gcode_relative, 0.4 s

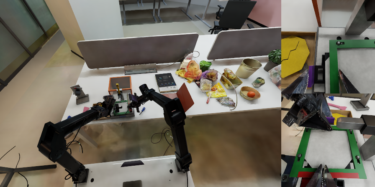R 404 5 99, -5 85 -53, 100 7 1, 0. L 405 134 96, 64 3 -77, 5 -100 0, 51. Camera -89 -68 831, 64 -3 -77, -9 -100 -3

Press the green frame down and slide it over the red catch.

T1 G91 G1 X-0.4 Y0.4 Z0.1
T2 G91 G1 X1.1 Y3.2 Z-0.7 A0.4 B-0.1 C0.8 S26.5
